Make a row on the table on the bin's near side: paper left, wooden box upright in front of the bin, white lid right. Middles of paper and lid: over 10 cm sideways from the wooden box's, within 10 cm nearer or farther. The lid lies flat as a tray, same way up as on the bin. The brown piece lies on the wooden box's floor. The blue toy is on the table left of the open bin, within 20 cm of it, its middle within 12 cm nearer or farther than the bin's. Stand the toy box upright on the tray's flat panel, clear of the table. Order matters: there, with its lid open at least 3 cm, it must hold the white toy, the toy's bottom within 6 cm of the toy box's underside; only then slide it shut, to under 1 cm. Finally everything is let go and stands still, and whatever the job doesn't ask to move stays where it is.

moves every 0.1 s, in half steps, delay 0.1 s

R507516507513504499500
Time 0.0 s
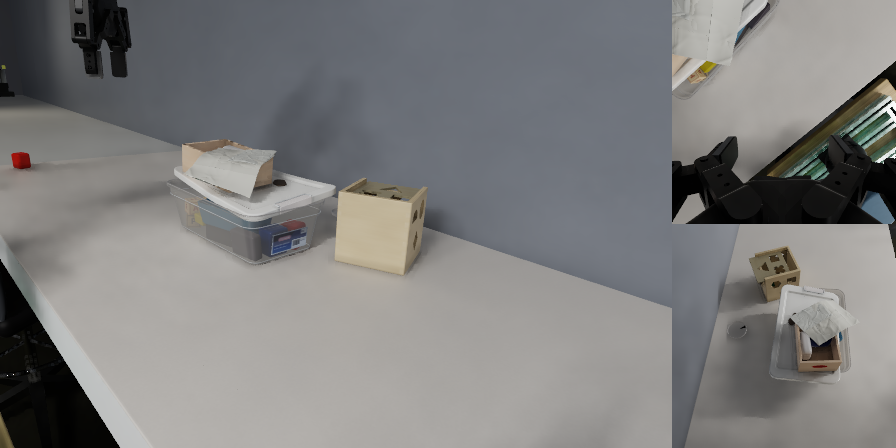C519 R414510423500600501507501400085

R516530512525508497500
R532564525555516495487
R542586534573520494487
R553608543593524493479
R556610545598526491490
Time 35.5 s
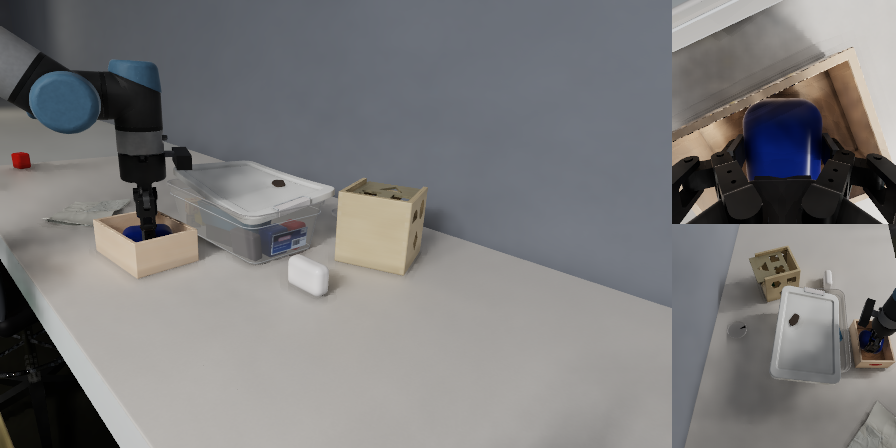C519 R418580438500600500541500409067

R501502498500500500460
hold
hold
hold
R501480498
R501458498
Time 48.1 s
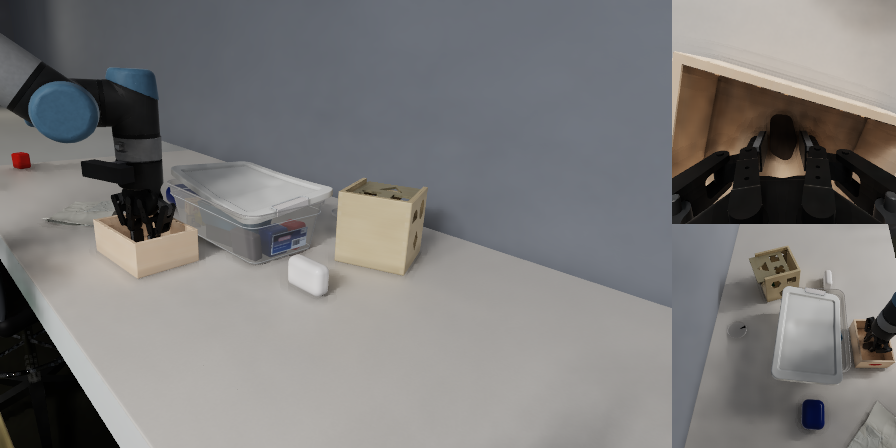C519 R417583438500600500409500541032

R500416500
R502388501
R511356502
R517350504
R562376511504508498500
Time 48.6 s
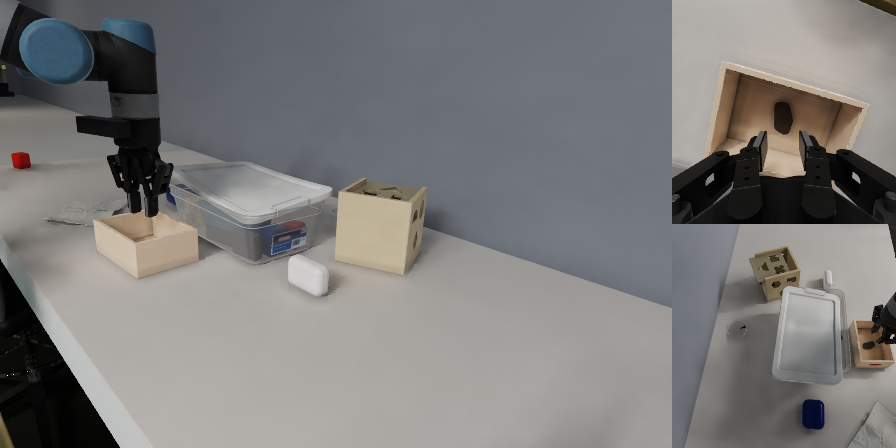C519 R418559438500600500409500541032

R601408520508518498500
R641458524511524498500
R649482526513526499500
R655504525511526498500
R655502528511526498500
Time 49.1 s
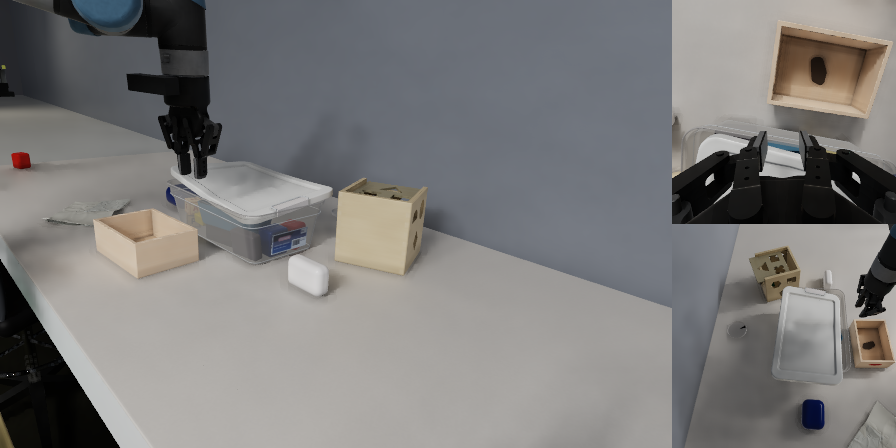C519 R446548443502600507417497556032

R655502528511526498500
R655502528513526499500
R643502525511524498500
R631504522511520498500
R594502517507514497500
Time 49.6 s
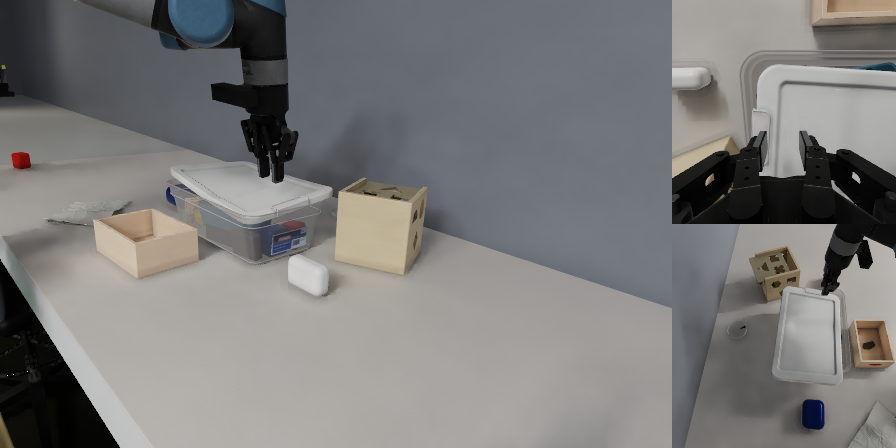C519 R478548449505599515429494570032

R566502511506510499500
R530500505
R515500502
hold
hold
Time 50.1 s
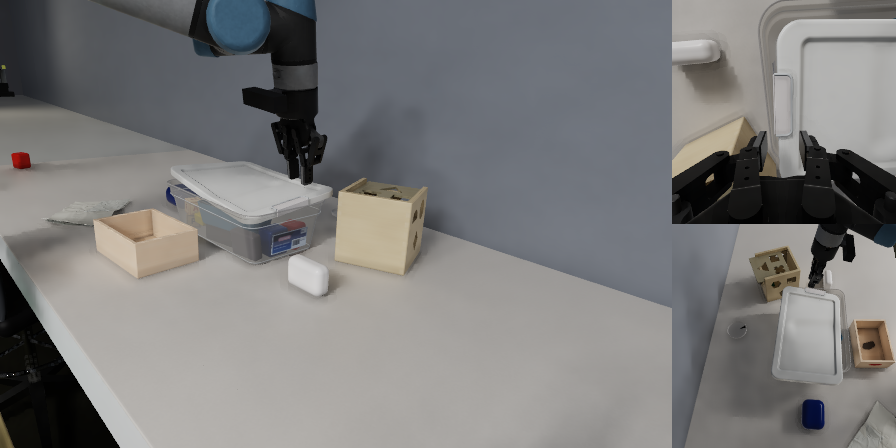C519 R486549450507598517432492573032

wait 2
R499508502
R496516502
R495532504
R494542506
R497548508
R497544508
R497536508
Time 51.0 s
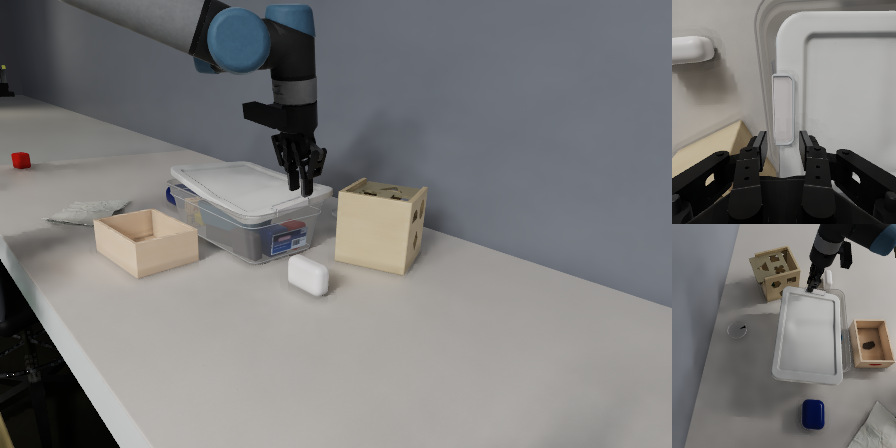C519 R487556451507598517432492573032

R496528507
R493518507
R488510507
R490506505499500502469
R491506504499500502469
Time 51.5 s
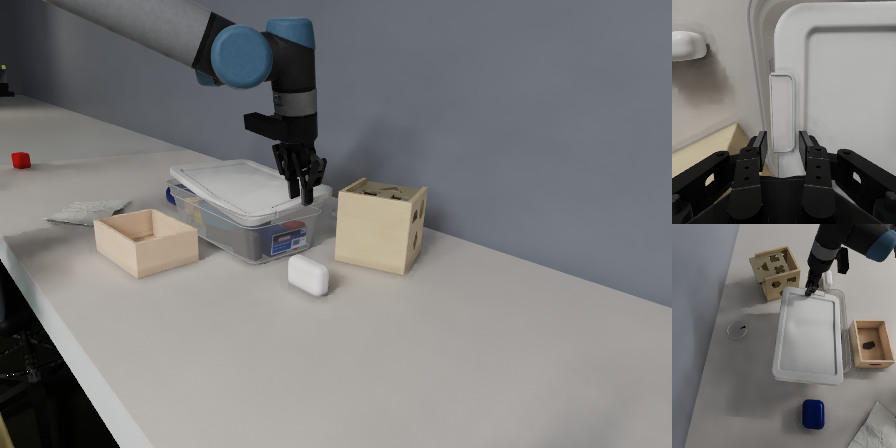C519 R486559453507598517432492573029

R492506502499500502471
R492506502499500502478
R492506502499500502478
R492506502499500502478
R492506502
R493506500
R493506500
R492506502
R492506502
R493506500
R493506500
R493506500
R493506500
R493492500
R493478500
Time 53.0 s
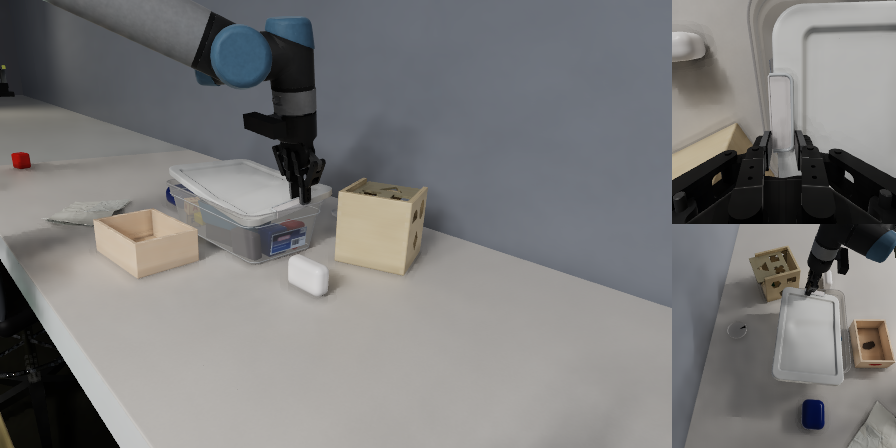C519 R486559453507598517432493573022

R493450500
R494430501
R500410469
R504402438497498501490
R508432387496498502490
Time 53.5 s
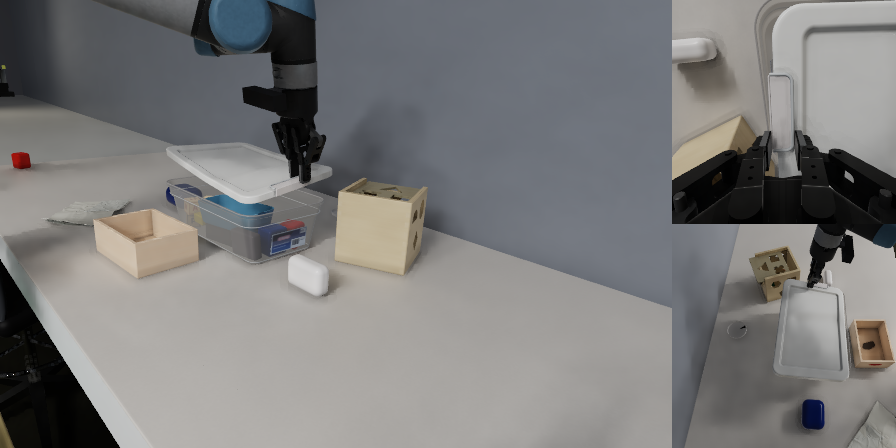C519 R486544448506598516432492573022

R511468360493498503490
R515496339493498503490
R515498339493496503490
R513498338493496503490
R512500337492498505490
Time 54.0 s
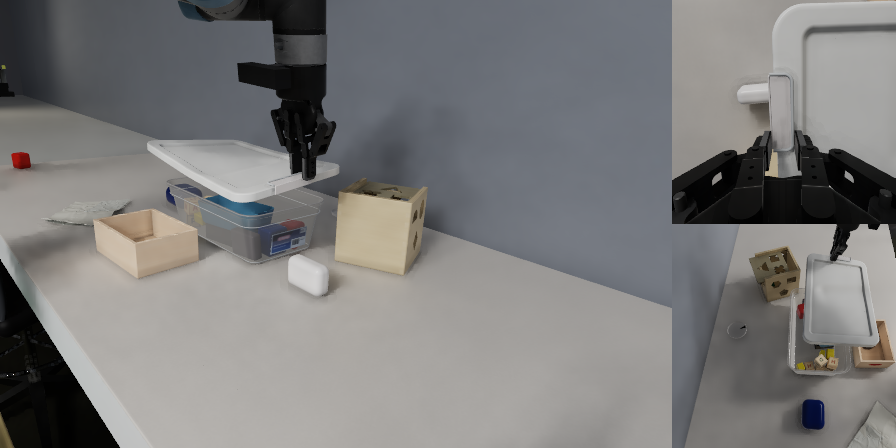C519 R490540415504599512431494572022

R512500337492498505490
R513500338494498506490
R513500338493496503490
R512498339493498503490
R513516342493498503490
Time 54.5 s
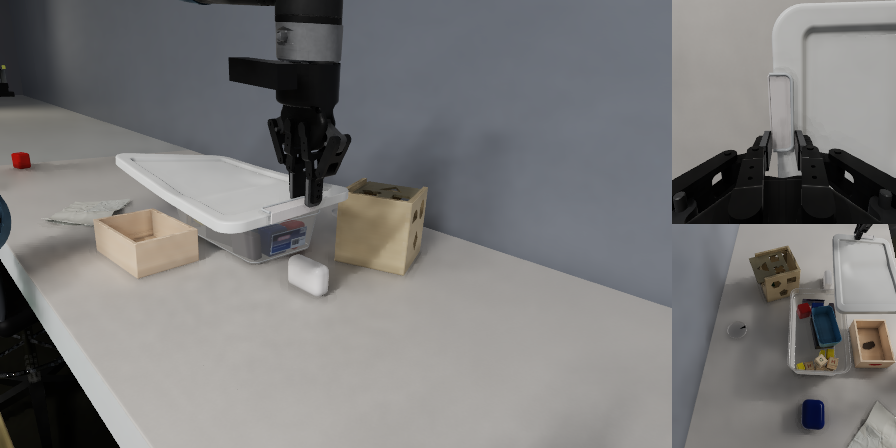C519 R494540378501600506430496571022

R512530347492498505490
R509584389495498504490
R505624429
R499652476
R498646489
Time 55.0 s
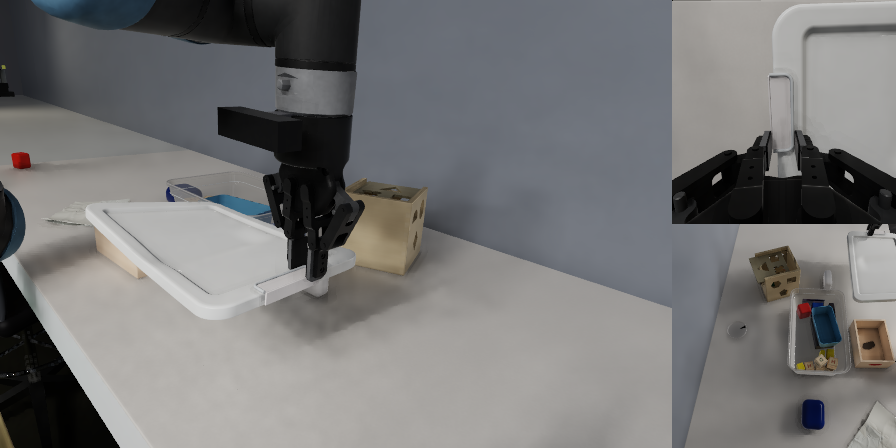C519 R496559356499600503429497571022

R496616500
R496588500
R496556500
R494546501
R496530500
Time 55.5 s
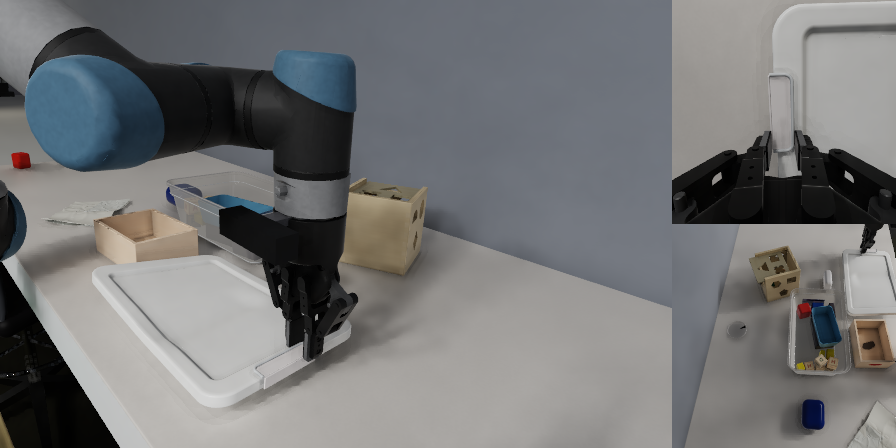C519 R496577355499600503429497571022

R496524500
R496512500500500500514
R494508501500500500512
R494504501500500500512
R496504502
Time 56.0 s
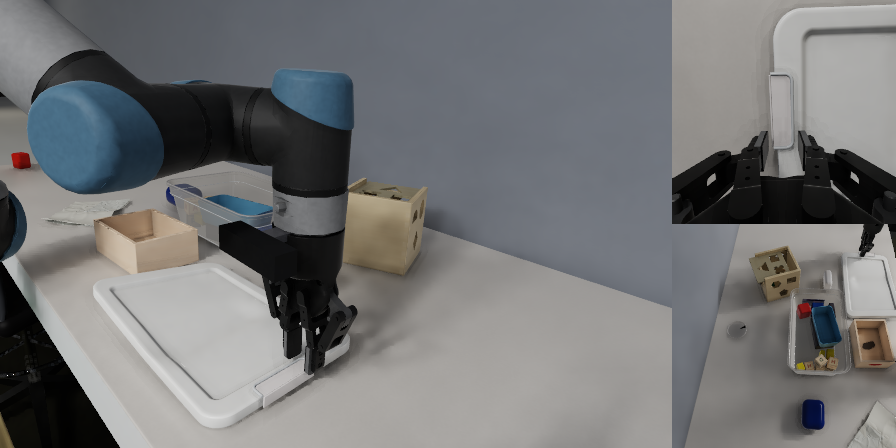C519 R496580355500600503429497571034

R497502501
R497502501
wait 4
R499478502
R499454502
R504410512500504500500
R510382525500508500500
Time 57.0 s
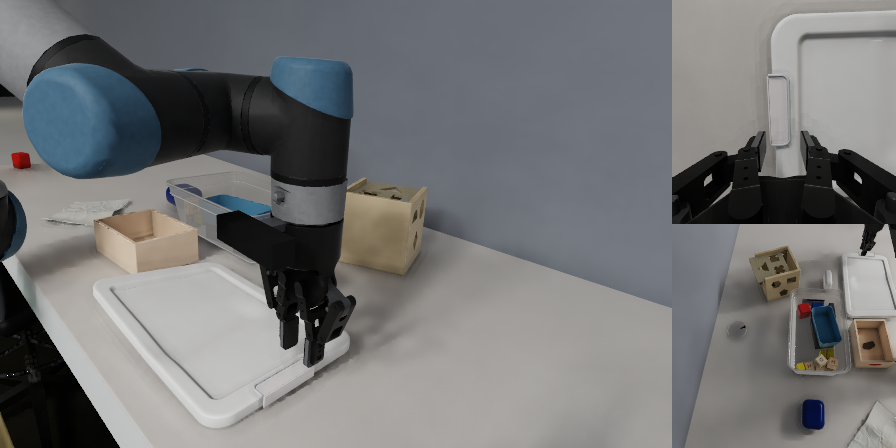C519 R495574356499600504430497571034

R524380570498534499500
R536398608497556501500
R542416638497574501494
R545420642497572501494
R545432645498572499492
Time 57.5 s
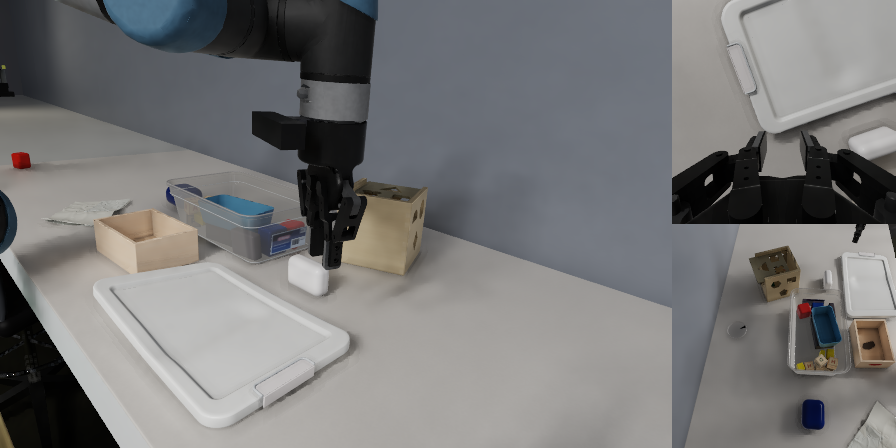C519 R502551378499600502463497593028

R547438646497572501500
R546454651497564501500
R549462654497556501500
R548482659498544499500
R548492659500542500500
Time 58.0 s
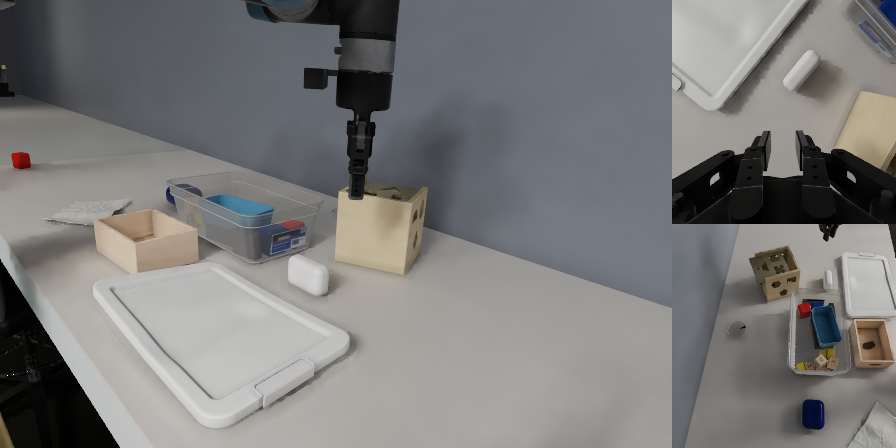C519 R513541412500600501511499599025

R545502649500536500500
R541504640499534502500
R532502603497524501500
R523504576497516501500
R512502534500506500500
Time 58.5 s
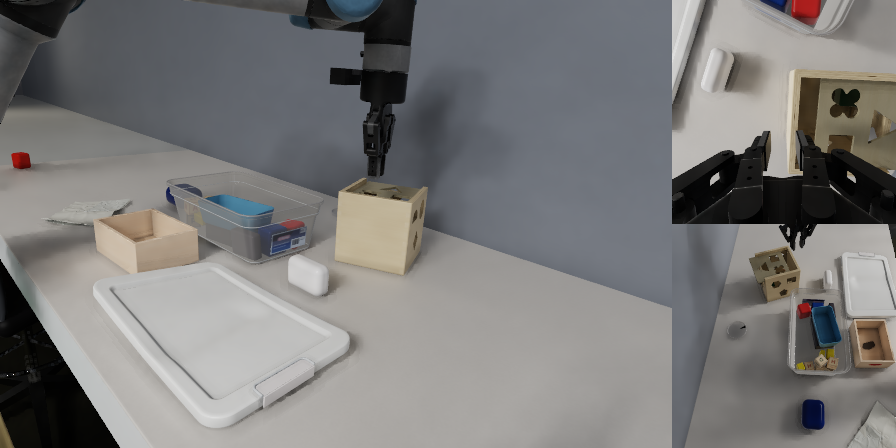C519 R521542439500600500533500594025

R505502518
hold
hold
hold
R498520499500504500500
R497542498500508500500
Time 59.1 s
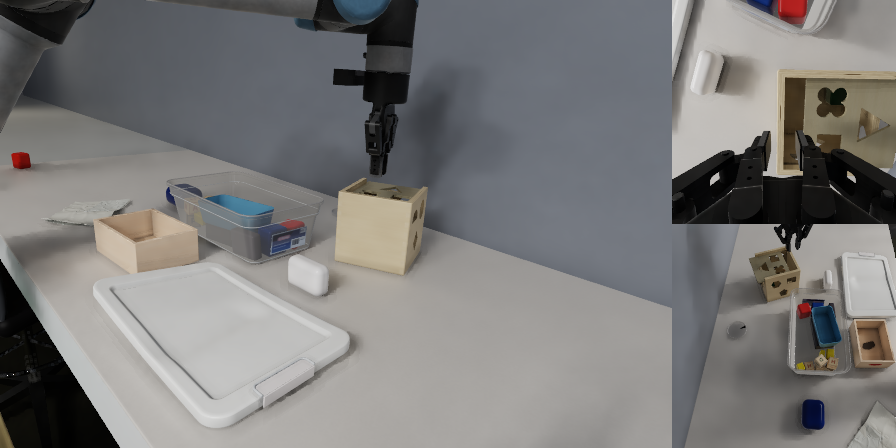C519 R521542441500600500534500594025

R497560498500506500500
R498560499
R498552499
R498548499
R498528499
